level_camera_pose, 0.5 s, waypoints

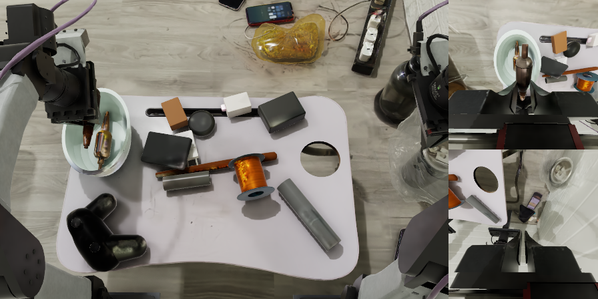R 300 640 274, 0 100 7, 99 0 10, 6. L -282 687 350, 7 94 34, 100 -8 2, 27. Camera 833, -4 92 38, 100 5 0
R575660318500600507599500510006 L430672338507594534600492502027

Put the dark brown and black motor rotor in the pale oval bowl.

L429681337506594535600492505000
